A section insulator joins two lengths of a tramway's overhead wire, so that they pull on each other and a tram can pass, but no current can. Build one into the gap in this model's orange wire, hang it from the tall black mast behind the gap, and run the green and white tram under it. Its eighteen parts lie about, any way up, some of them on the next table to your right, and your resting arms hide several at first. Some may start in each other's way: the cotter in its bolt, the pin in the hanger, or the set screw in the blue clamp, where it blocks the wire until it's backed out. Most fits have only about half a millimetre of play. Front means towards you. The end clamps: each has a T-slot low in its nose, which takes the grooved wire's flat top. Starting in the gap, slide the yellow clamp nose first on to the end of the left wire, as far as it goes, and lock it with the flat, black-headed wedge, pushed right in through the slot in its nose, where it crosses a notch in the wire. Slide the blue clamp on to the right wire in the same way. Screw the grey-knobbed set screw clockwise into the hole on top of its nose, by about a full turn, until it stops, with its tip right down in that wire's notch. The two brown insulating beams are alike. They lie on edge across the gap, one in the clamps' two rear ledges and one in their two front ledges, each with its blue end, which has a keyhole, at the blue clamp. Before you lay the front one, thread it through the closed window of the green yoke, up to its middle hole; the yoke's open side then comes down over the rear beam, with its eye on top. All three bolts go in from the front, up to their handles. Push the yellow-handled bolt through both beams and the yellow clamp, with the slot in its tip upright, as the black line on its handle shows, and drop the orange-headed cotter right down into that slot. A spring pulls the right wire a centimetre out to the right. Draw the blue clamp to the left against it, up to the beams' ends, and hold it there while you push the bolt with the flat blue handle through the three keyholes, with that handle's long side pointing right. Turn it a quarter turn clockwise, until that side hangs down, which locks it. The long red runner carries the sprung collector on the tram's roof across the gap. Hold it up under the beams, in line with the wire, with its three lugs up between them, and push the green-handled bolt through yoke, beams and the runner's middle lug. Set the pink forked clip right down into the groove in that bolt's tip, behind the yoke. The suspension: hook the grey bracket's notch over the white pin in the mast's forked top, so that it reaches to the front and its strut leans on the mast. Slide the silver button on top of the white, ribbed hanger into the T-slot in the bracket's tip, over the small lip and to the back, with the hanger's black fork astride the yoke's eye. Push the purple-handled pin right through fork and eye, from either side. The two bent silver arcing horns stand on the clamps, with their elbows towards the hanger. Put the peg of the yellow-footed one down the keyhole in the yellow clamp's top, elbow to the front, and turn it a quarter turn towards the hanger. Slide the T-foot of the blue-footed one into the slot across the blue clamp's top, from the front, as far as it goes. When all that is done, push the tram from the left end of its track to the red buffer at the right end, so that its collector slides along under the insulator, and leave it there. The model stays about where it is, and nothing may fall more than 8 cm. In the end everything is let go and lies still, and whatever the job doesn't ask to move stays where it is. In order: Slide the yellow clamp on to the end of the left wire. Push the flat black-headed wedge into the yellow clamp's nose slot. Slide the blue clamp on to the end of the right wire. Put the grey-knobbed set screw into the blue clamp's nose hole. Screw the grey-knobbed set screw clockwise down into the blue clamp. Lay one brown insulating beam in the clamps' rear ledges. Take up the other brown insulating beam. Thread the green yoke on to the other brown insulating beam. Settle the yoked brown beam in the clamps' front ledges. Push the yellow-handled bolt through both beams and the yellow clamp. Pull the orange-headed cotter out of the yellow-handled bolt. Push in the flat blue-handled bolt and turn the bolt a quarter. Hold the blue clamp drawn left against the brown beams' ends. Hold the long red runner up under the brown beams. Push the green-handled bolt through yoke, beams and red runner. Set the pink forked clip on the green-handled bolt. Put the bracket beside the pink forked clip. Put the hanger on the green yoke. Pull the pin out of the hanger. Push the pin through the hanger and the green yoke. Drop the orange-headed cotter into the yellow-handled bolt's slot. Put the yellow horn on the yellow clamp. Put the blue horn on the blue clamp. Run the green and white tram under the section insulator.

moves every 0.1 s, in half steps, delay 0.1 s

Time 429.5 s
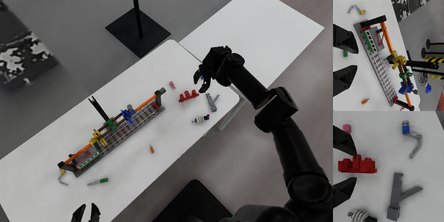C567 R534745383476597490535499406044e584665312 L426700242489556582599500513021e444633110

hold
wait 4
R500504500
R498508499
R496514500
R494518499503500499500
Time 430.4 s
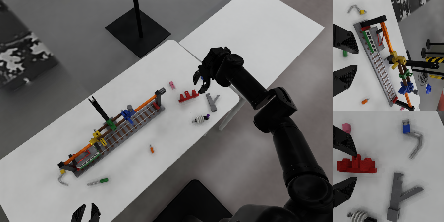C567 R534746382476597490535499406044e583666312 L426700242489556582599500513021e444633110

R494520499
R497522496
R499520497
R498516499
R498516499
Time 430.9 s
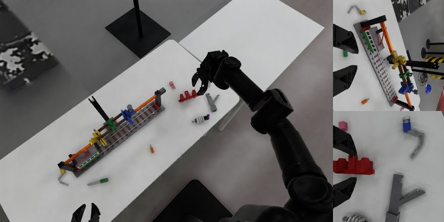C567 R532751382476597491535500406044e581667311 L426700242489556582599500513021e444633110

R498516499
R498510499
R498506499
R498508499
R498510499
